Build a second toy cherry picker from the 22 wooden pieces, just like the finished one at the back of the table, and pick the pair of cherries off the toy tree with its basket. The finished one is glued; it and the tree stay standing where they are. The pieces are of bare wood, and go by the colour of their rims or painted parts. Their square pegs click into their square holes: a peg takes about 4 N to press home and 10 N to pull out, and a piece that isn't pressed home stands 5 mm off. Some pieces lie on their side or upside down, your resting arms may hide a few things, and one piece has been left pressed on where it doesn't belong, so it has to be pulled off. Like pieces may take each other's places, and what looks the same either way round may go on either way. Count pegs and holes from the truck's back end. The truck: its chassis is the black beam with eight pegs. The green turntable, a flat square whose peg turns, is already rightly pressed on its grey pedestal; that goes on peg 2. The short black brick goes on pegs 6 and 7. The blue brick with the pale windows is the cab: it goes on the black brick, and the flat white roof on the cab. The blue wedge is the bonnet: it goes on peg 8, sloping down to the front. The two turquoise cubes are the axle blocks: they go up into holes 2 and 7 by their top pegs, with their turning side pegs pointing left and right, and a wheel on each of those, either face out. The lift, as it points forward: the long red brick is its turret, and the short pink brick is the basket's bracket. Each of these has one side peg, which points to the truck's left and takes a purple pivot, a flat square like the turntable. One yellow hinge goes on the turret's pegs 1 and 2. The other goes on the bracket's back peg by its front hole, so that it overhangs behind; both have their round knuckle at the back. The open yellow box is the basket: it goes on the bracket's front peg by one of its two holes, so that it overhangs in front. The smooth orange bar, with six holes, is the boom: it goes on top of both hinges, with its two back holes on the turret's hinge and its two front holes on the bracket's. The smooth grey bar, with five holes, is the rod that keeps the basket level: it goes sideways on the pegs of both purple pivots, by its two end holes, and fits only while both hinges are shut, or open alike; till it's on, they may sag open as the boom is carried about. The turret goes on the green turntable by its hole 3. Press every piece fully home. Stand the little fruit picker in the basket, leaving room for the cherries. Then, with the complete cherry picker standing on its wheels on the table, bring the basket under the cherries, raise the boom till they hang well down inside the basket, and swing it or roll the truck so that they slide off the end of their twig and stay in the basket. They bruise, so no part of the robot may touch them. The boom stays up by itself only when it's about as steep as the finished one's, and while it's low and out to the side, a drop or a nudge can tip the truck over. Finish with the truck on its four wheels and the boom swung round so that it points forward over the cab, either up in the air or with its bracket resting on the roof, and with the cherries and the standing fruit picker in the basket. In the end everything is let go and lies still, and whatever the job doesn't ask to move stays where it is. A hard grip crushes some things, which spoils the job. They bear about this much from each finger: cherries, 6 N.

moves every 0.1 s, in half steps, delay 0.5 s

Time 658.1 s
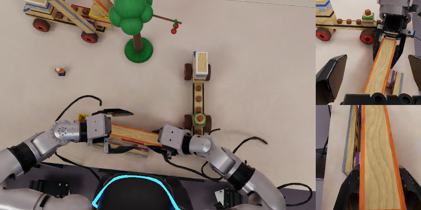C575 R493718286416552518522500598031e563685246 L487695291592540505504504400080e416662257

R545486463501518506490 L501482512506500497500
R535484466507516509490 L505480510506500495500
R539492466509520511490 L505480510508500495500
R545504463505520506490 L507480509508500495500
R543496472511518507490 L505484508506500495500
